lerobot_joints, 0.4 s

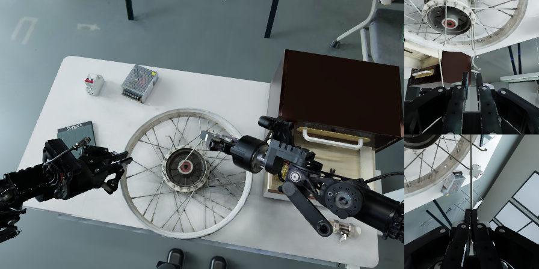R joints 81 -28 -9 90 -37 2 -2, 416 33 277, 38 79 -49, -35 61 71, 3. L joints -67 87 9 -132 96 -5 4, 320 218 277, 60 -49 -64, 63 78 -1, 15. Camera 155 -5 950, 36 7 -93, 18 -98 0
{"right_j1.pos": 80.5, "right_j2.pos": -27.7, "right_j3.pos": -9.5, "right_j4.pos": 89.8, "right_j5.pos": -37.3, "right_j6.pos": 2.0, "right_j7.pos": -1.9, "right_grip.pos": 3, "left_j1.pos": -67.5, "left_j2.pos": 86.6, "left_j3.pos": 9.5, "left_j4.pos": -131.5, "left_j5.pos": 96.4, "left_j6.pos": -5.3, "left_j7.pos": 3.5, "left_grip.pos": 17}

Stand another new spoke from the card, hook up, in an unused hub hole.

{"right_j1.pos": 81.5, "right_j2.pos": -25.0, "right_j3.pos": -11.4, "right_j4.pos": 85.2, "right_j5.pos": -44.7, "right_j6.pos": 3.9, "right_j7.pos": 2.5, "right_grip.pos": 0, "left_j1.pos": -64.1, "left_j2.pos": 91.0, "left_j3.pos": 12.4, "left_j4.pos": -129.9, "left_j5.pos": 96.0, "left_j6.pos": -2.3, "left_j7.pos": 5.0, "left_grip.pos": 18}
